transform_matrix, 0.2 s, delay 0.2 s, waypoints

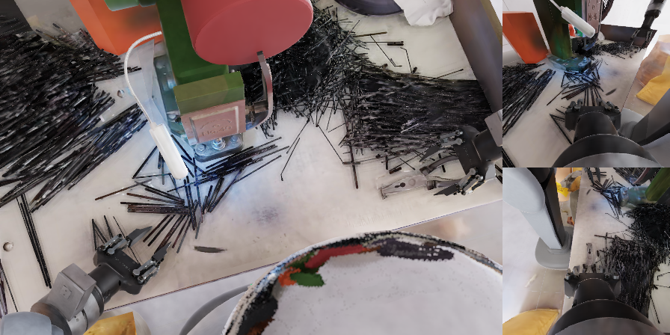R 238 -326 17, -2 42 -91, 100 6 0, 61. L 259 156 10, 44 -58 -68, -80 -61 0, 42. Camera 89 37 943, 26 -7 -96, -26 -97 0
right matrix: -0.056 0.998 -0.023 0.238 0.905 0.060 0.421 -0.326 0.422 0.003 -0.907 0.017; gripper: 0.061
left matrix: 0.414 -0.796 0.442 0.259 -0.542 -0.605 -0.583 0.156 0.731 0.002 -0.682 0.010; gripper: 0.042

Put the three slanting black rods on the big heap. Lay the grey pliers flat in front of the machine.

right matrix: -0.042 0.999 -0.018 0.239 0.906 0.046 0.421 -0.325 0.421 0.001 -0.907 0.013; gripper: 0.060
left matrix: 0.413 -0.793 0.447 0.259 -0.537 -0.609 -0.584 0.154 0.735 0.001 -0.678 0.006; gripper: 0.041
